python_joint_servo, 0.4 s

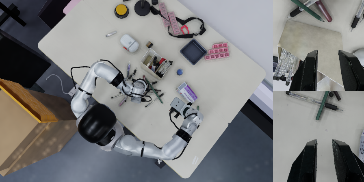R joints -76 -76 69 28 36 -3 86, 295 -208 133, -4 53 -85, 100 7 -1, 16. L joints -106 30 -89 -11 12 24 -82, 290 -3 127, 38 11 -92, -36 93 -3, 23. Camera 138 -98 1328, 8 8 -99, 63 -77 -1
right.servo_j([-1.326, -1.319, 1.199, 0.482, 0.635, -0.045, 1.495])
right.gripper.move(0.016)
left.servo_j([-1.857, 0.519, -1.546, -0.192, 0.214, 0.416, -1.437])
left.gripper.move(0.023)

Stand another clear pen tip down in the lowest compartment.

left.servo_j([-1.820, 0.490, -1.555, -0.319, 0.010, 0.643, -1.504])
